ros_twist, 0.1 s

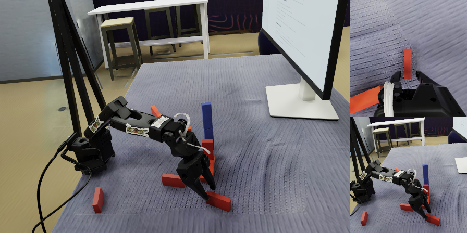R 315 -105 38, 39 -14 -91, -37 -93 -2, 26. Camera 385 -541 483, -23 84 -50, 97 20 -12

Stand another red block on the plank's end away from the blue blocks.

twist: {linear: {x: 0.012, y: -0.001, z: -0.061}, angular: {x: 0.00, y: 0.00, z: 0.00}}
gripper: {position: 0.026}
